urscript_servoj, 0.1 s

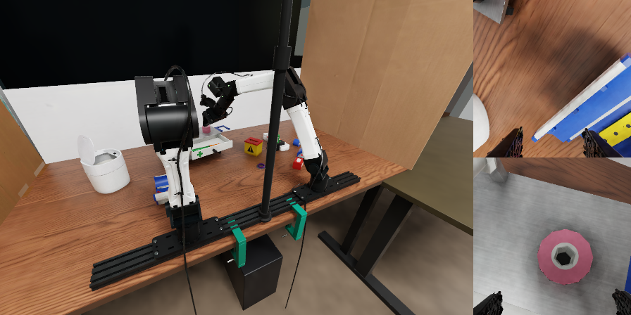R joints 28 119 105 -35 -1 0, 493 11 189, 57 30 -77, 47 -88 0, 67. L joints -5 75 46 -36 -9 56, 299 251 122, 43 14 -89, -76 -48 -44, 33. Camera -386 284 528, 77 -37 -51, -43 -90 0
servoj([0.4833, 2.0717, 1.8312, -0.6177, -0.0142, -0.0048]) # right
rq_move(74) # right
servoj([-0.0946, 1.3136, 0.8061, -0.6277, -0.1627, 0.9737]) # left
rq_move(165) # left

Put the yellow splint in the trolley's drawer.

servoj([0.4766, 2.0730, 1.8310, -0.6113, -0.0047, 0.0003]) # right
servoj([-0.0252, 1.3933, 0.8833, -0.8208, -0.0571, 1.3671]) # left
rq_move(168) # left
